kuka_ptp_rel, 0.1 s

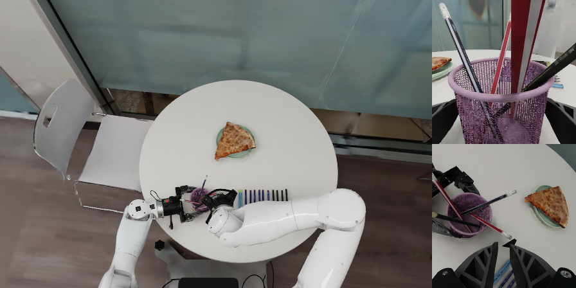R joints 10 -58 -25 -129 123 31 -68, 383 -9 197, 59 13 -80, 67 -64 38, 18. L joints 78 -68 -74 -62 -17 -17 -70, 416 64 52, 23 -96 -16, -97 -24 0, 86. Camera 43 -29 1296, 46 2 -89, 1 -100 -2

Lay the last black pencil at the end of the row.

R: PTP_REL {A1 -1.39, A2 -1.42, A3 -1.78, A4 0.01, A5 -6.68, A6 0.02, A7 1.77}
R: GRIP(18.3)
L: GRIP(45.5)
